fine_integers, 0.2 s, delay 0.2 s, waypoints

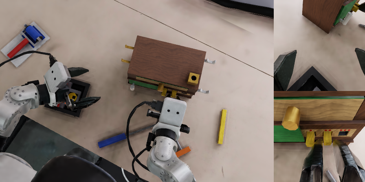R 304 -38 55, 83 23 -51, 27 -96 0, 16. L 233 160 52, 68 -61 -39, -55 -79 27, 82. Camera 146 -27 832, 17 10 -98, 50 -87 0
30364,-3794,5501,-25921,-3580,-14823,1634,23324,16050,5241,21959,-4854,12911,8180

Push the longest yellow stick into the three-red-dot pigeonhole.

27750,-5900,5920,-26020,-3646,-14736,1534,23325,16023,5283,21932,-4834,12911,8180
